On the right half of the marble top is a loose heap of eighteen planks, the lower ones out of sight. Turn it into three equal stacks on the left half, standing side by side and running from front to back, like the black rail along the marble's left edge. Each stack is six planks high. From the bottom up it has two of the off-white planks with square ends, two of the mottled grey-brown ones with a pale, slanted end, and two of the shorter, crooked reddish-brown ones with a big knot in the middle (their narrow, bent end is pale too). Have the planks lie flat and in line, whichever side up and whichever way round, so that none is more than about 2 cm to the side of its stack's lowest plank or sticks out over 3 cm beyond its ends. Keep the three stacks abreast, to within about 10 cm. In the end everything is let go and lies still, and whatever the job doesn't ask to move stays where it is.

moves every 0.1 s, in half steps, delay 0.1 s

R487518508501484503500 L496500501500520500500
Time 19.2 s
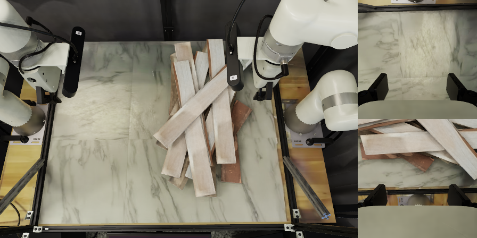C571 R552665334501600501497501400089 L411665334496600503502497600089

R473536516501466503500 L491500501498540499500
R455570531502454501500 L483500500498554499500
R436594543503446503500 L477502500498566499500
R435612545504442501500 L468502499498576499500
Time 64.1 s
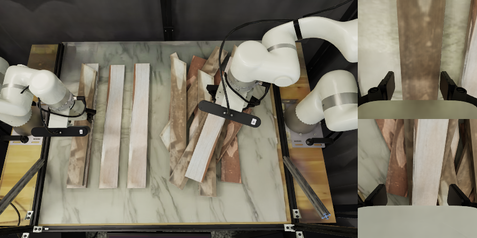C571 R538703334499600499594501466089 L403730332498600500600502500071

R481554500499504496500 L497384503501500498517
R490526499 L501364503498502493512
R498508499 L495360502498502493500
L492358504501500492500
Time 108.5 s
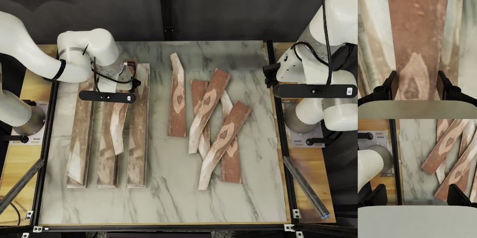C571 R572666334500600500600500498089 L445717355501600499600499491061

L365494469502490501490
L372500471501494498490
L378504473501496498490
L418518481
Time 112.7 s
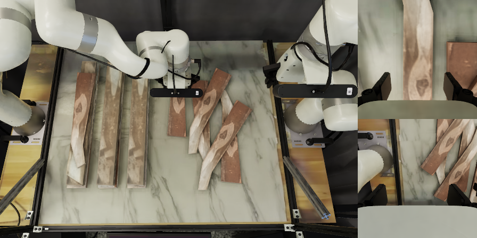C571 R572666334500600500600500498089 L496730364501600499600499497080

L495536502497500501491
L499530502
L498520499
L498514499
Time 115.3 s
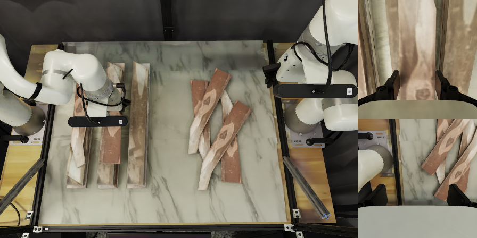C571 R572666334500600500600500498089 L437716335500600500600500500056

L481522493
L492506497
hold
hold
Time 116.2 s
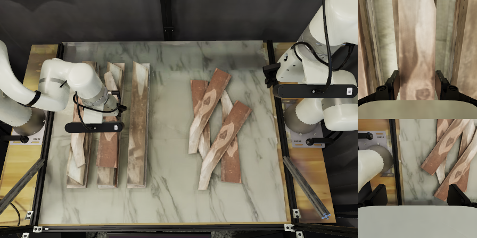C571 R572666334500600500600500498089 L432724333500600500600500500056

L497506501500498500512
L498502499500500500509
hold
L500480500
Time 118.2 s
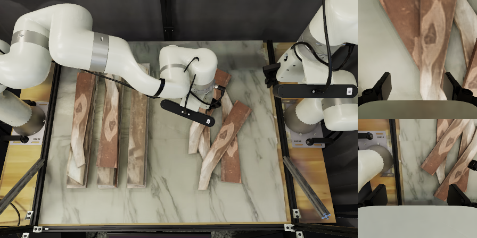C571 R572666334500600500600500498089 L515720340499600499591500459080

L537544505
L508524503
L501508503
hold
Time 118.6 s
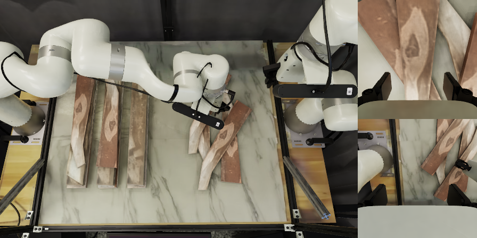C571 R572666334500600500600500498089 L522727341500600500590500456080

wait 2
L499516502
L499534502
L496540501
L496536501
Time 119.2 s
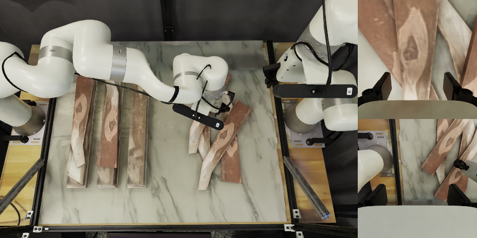C571 R572666334500600500600500498089 L522731341501600500590499456080

L500522500
L498514499
L500506500499500502465
L500502500499500502465
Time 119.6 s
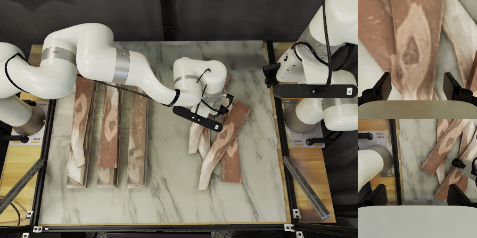C571 R572666334500600500600500498089 L522735341500600499590500456076

L502500501500500500475
L500500500500500500491
L500500500500500500491
L499500502500500500491
L500482500
L500464500
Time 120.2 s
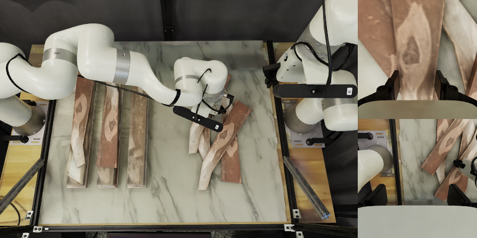C571 R572666334500600500600500498089 L522735341500600499590500456056

L485430499
L467408497499498497490
L422430493500492500490
L383466490500490500490
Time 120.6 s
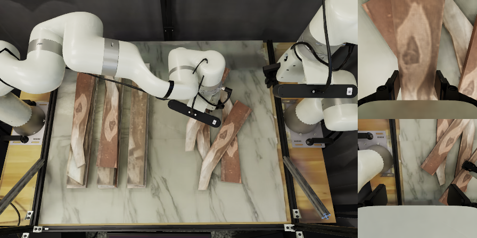C571 R572666334500600500600500498089 L519723341500600499590500457056

L356490487501488504490
L354492486501486504490
L358492487499486502490
L358492487499482502490
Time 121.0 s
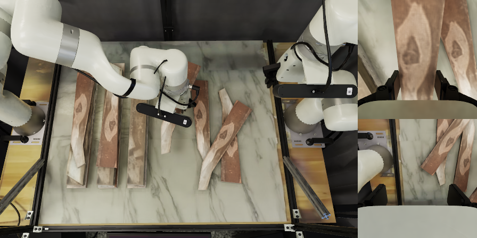C571 R572666334500600500600500498089 L490717339501600499595499468056

L359492486501482503490
L363492485502484501490
L362492487500484500490
L362492487500482500490
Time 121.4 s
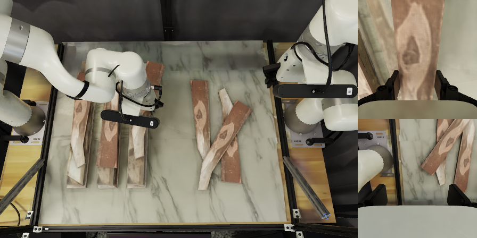C571 R572666334500600500600500498089 L461716336500600500598500482056

L364492488500482500490
L364490488500486500490
L366490488500488500490
L369492487500490500490
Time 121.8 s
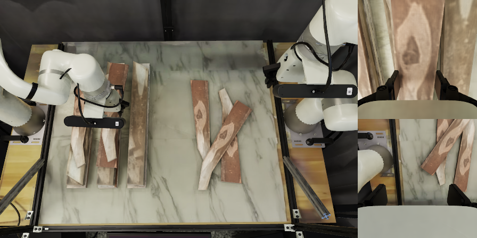C571 R572666334500600500600500498089 L436714334500600500600500494056

L374496489501492498490
L381500489
L422516493
L463528495
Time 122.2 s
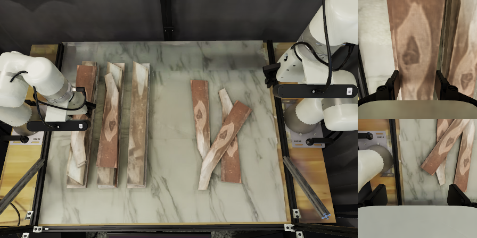C571 R572666334500600500600500498089 L408714331500600500600500500056

L482520498
L494506500
hold
hold
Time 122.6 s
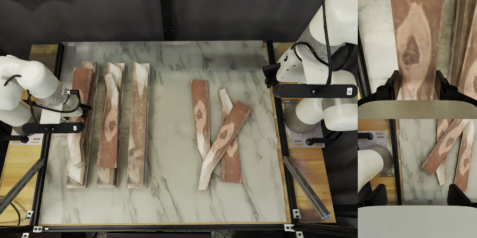C571 R572666334500600500600500498089 L404717331500600500600500500056

hold
R491514495501506498500 L500512500
R483530488501512498500 L500524500500498500490
R468564478499518497500 L496528501
R453586471499522497500 L496524501
R453604466499522496500 L496514499501500503514
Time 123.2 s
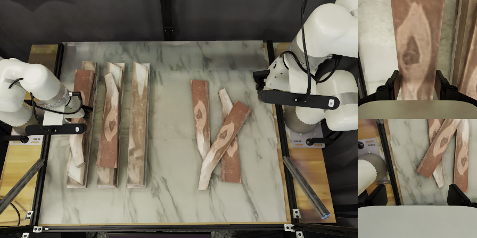C571 R567672332498600500599502488089 L405720331501600500600499501056

R451608464499526496500 L496504499501500503512
R453610464500526494500 L500500500500500500509
R451610464500526494500
R451610464500526494500 L500482500
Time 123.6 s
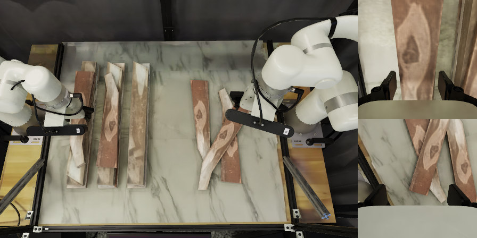C571 R553696323499600499594501465089 L404722331500600500600500501066

R453610466500524494500 L498466499
R456606467501520496500 L502428501499500497522
R461604471501516496500 L497402503499500497522
R479578482500510494500 L498382506500500494516
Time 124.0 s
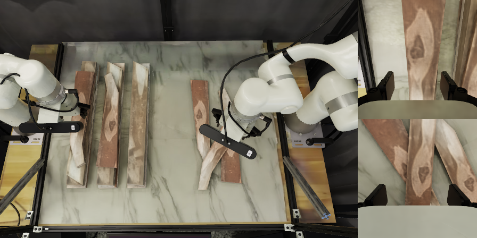C571 R541718315499600499586500449089 L402712331498600500600502500078

R493554491499504496500 L490376505
R493524495 L489374507
R502508501 L487374506499502496500
L487382506
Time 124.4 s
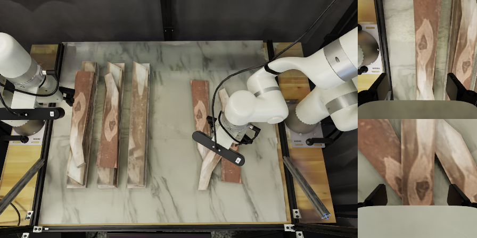C571 R539728313501600499584498446089 L398688333498600500600502500088

L489388507
L492418506
L497446503
L497476501
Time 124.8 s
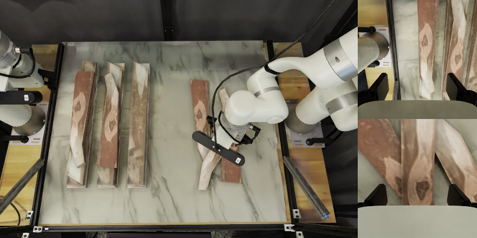C571 R539728313501600499584498446089 L395669334500600500600500499088

L502492501
hold
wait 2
R500516500
R498534499
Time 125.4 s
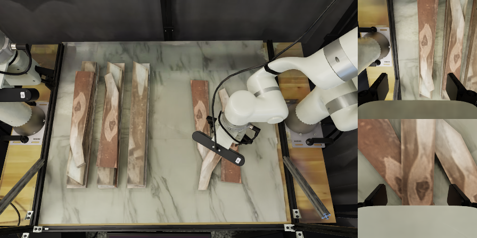C571 R538728313501600498584499446089 L395666334500600500600500499088

R504538499
R506532500
R504520499
R504512499
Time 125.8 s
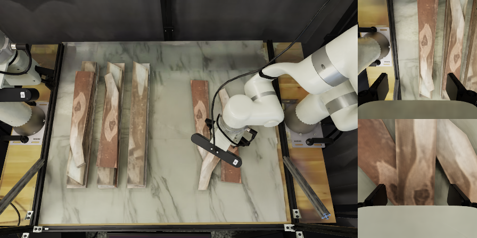C571 R538734313501600499584499446089 L395666334500600500600500499088

R502506501501500498461
R502502501501500498461
R500500500500500500471
R500500500502500501490
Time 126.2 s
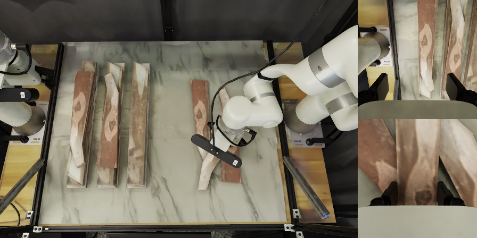C571 R539736313502600499584498446059 L395666334500600500600500499088

R500500500502500501492
R501500498500500500492
R500500500500500500492
R500480500
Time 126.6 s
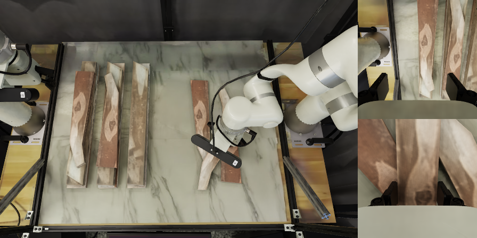C571 R539736313501600499584498446059 L395666334500600500600500499088

R500460500
R458438510499494502490
R424428522499490502490
R385444529498482506490
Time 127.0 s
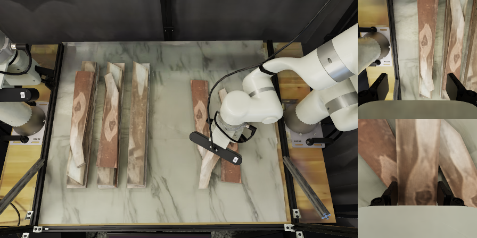C571 R535727315503600500586497449059 L395666334500600500600500499088

R366468535501474504490
R363480538501472503490
R361480537499470502490
R361480539501470503490
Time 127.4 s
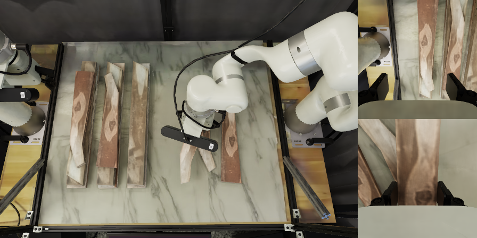C571 R509720323502600500595498469059 L395666334500600500600500499088

R358480541501468504490
R360482541499472504490
R358484541501474504490
R361490537501482503490
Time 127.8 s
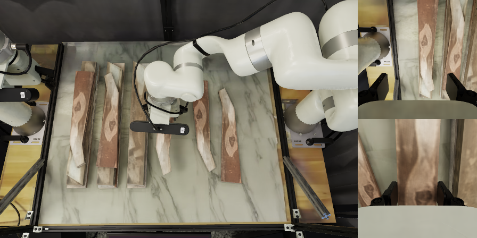C571 R485718330502600500600498490059 L395666334500600500600500499088

R366494537501490503490
R403510527501496504490
R443524516
R479518505
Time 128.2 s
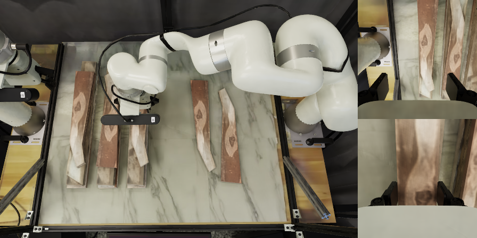C571 R460719338500600500600500500059 L395666334500600500600500499088

R493504502
R496496501
hold
hold
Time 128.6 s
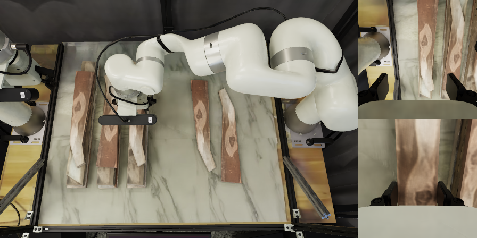C571 R458720338500600500600500500059 L395666334500600500600500499088

hold
R500512500
R500524500
R502528501
R503524499
R503512499500500500514
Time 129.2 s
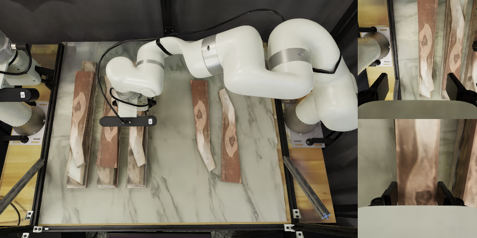C571 R458724338500600500600500500059 L395666334500600500600500499088

R502504501500500500513
R500502500500500500509
hold
R502480501
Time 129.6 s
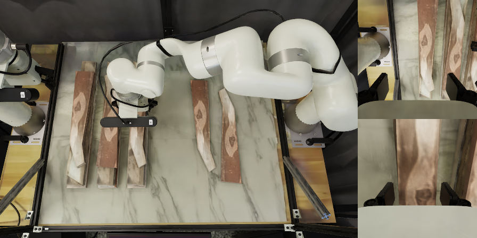C571 R458725338500600500600500500070 L395666334500600500600500499088

R503460499
R538450488500500500515
R580452480500500500515
R615478471500500500510
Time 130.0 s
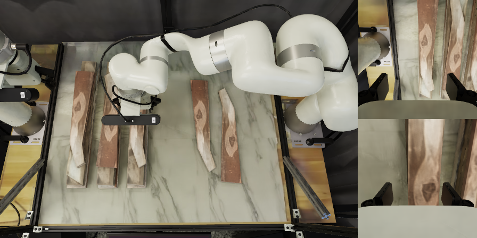C571 R463717337500600500600500500078 L395666334500600500600500499088

R630502468
R642516466
R639514469
R639512469
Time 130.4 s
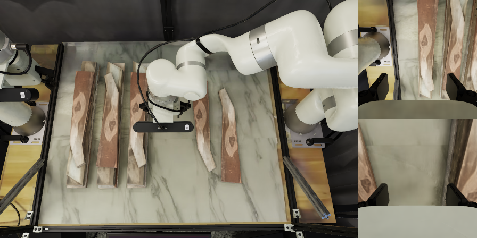C571 R488716330498600500600502500084 L395666334500600500600500499088

R637510468499502496500
R637510468
R634510469
R634512469
